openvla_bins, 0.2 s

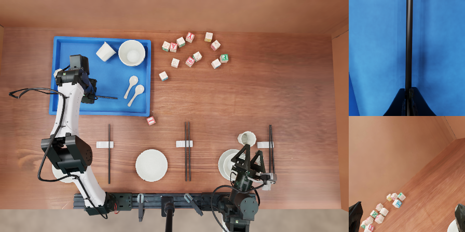R 285 127 739, 35 -94 8, 71 31 63, 91. L -372 -93 909, -23 12 97, 10 -98 15, 4. Camera 940, 3 -8 -100

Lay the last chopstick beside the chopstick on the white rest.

128 128 128 128 128 128 255 128 128 128 127 128 128 0
